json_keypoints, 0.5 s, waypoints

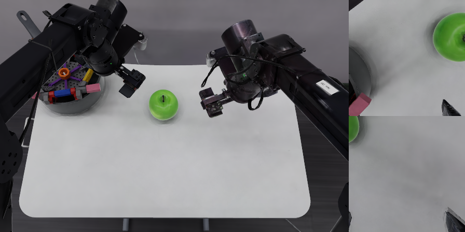R 368 -152 170, 19 9 -98, 39 -92 -1, 87. L 436 112 152, 16 -11 -98, -61 -80 0, 86. Camera 19 -13 841, 42 -2 -91, 0 -100 2
{"right": {"points": [346.0, -162.7, 287.7, 347.5, -103.0, 170.8, 389.1, -201.3, 169.8]}, "left": {"points": [417.6, 126.1, 269.4, 404.2, 70.1, 151.5, 468.6, 154.6, 151.9]}}

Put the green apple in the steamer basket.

{"right": {"points": [255.9, -254.6, 291.1, 269.0, -196.0, 174.1, 290.2, -301.7, 173.2]}, "left": {"points": [416.5, 61.4, 233.0, 381.5, 13.4, 115.6, 475.1, 66.8, 115.3]}}
